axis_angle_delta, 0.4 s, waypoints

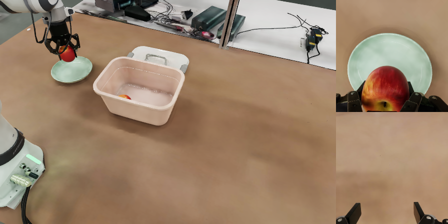R 585 -546 484, 6 0 -100, 1 -100 0, 87. L 486 662 88, -14 -7 -99, 70 -72 -4, 67. Camera -137 -78 728, 59 22 -78, 36 -93 1

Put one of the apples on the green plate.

left position: 1.6 1.7 -2.3; rotation: -0.95 -0.32 -0.02 1.9; gripper: 2.7
